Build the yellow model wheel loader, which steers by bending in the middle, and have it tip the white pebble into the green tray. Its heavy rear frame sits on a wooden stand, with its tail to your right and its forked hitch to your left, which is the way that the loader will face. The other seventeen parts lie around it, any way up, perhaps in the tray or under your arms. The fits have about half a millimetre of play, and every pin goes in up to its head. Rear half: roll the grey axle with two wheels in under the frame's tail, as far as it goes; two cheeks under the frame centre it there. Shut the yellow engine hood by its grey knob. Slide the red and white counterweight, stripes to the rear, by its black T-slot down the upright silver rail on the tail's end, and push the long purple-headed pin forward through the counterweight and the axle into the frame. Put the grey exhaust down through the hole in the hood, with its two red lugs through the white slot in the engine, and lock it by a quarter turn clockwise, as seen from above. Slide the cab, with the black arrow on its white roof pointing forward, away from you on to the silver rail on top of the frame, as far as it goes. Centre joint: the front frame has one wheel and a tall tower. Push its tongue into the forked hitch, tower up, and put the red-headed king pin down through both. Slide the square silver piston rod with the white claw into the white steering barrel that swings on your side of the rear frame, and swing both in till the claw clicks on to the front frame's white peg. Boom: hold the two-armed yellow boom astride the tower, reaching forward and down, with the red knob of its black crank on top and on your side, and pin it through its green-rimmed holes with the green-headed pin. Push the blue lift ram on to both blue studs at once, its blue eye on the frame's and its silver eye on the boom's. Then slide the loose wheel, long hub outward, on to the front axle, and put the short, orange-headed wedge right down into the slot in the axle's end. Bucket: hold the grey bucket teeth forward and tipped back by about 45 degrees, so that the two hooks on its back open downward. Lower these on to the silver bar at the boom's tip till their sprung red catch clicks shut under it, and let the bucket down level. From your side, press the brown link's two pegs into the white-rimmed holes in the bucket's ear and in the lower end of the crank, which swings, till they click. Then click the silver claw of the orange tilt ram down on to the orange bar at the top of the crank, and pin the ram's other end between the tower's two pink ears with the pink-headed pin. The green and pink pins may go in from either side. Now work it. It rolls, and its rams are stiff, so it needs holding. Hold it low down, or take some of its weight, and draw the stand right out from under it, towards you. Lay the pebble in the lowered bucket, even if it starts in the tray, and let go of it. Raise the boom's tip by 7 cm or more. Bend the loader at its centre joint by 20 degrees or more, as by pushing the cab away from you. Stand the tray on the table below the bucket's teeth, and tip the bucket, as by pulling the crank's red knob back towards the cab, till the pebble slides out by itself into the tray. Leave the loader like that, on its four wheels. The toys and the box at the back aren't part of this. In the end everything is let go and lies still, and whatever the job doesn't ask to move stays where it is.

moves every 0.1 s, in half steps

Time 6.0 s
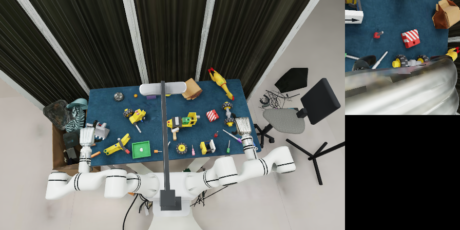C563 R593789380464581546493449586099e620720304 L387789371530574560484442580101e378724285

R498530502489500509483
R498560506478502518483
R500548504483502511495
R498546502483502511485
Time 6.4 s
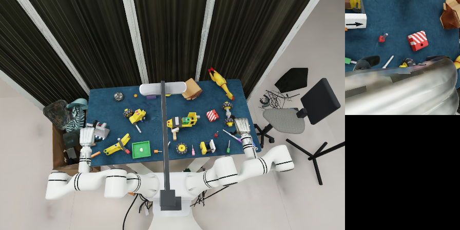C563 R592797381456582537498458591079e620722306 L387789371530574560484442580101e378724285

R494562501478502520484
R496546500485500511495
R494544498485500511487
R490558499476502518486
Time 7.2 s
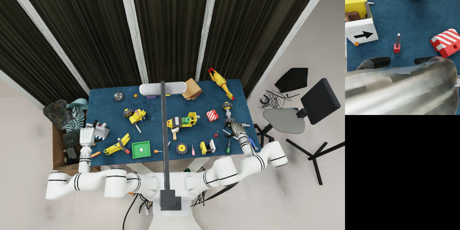C563 R588819380434574514509489599042e617728313 L387789371530574560484442580101e378724285

R489538493483500511500
R486528497492500505500
R482526499494500503500
R482524497496500504500
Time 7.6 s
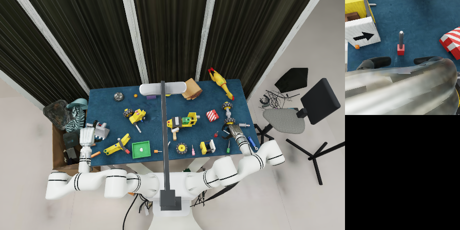C563 R585825379431572509509496600041e616731315 L387789371530574560484442580101e378724285

R488518499498500502500
R490516499496500502500
R492514499
R490514499
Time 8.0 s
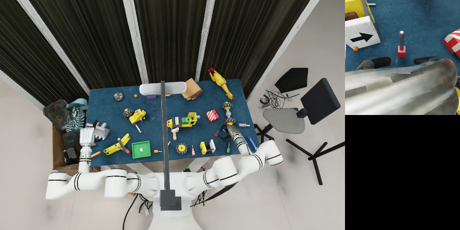C563 R583828379431572507509498600041e615734316 L387789371530574560484442580101e378724285

R490514499498500502500
R490512501
R496508502
hold
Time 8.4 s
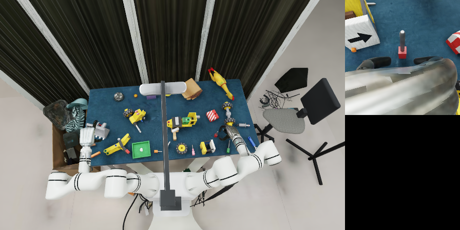C563 R581830379430571507509499600041e615735316 L387789371530574560484442580101e378724285

hold
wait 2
R494504500
R490508501498500502500
R490510501
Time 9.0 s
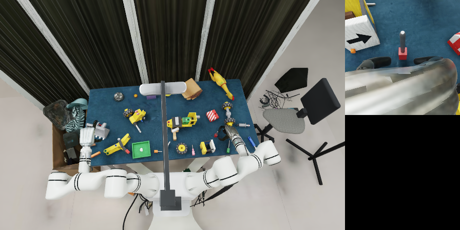C563 R580831379429571506509500600041e614736317 L387789371530574560484442580101e378724285

R492510501
R490510501
R490510501
R490510501
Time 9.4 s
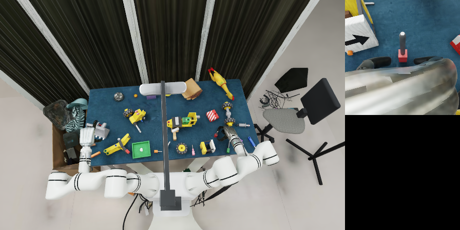C563 R578834379429571506509500600041e614739317 L387789371530574560484442580101e378724285

R490510501
R490508503
R492506501
R492508501
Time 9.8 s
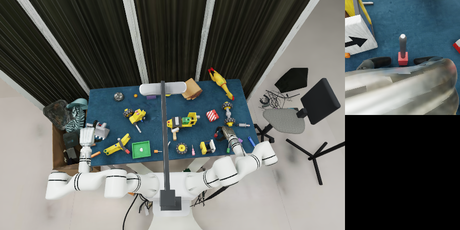C563 R576835379429571506509500600041e613741317 L387789371530574560484442580101e378724285

R492510501
R492508501
R496502502
hold
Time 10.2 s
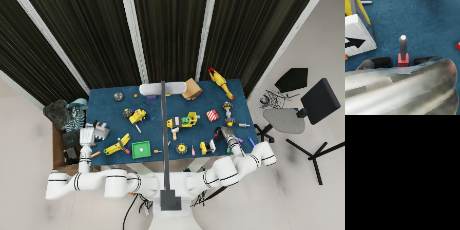C563 R575837379429571506509500600041e612742317 L387789371530574560484442580101e378724285

hold
hold
R502500502500502500463
R502500502500502500463
R500500500500500502490
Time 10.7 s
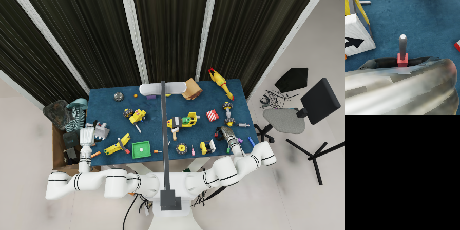C563 R575836380429570507510500600015e612742317 L387789371530574560484442580101e378724285

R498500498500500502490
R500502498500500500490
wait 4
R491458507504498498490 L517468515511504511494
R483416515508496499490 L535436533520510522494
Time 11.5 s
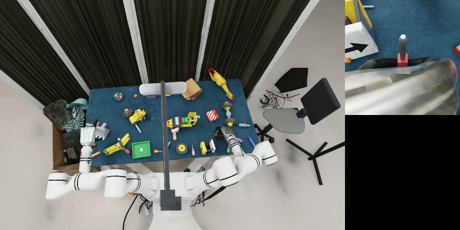C563 R573831380429570506508499600014e613739317 L389786372526573563490438577099e378724286

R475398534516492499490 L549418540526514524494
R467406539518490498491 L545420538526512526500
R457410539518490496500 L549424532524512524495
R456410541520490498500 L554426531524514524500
